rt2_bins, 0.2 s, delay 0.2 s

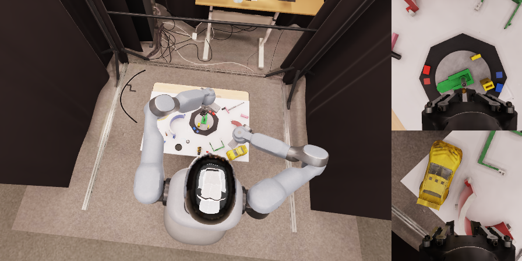R 404 -244 115, 25 -21 -95, 64 77 0, 30. L 542 20 104, 1 1 -100, -86 51 0, 10. Camera -1 42 1400, 31 2 -95, 10 -99 1

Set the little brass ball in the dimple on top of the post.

0 127 127 126 127 128 130 180 128 129 128 128 128 128 255
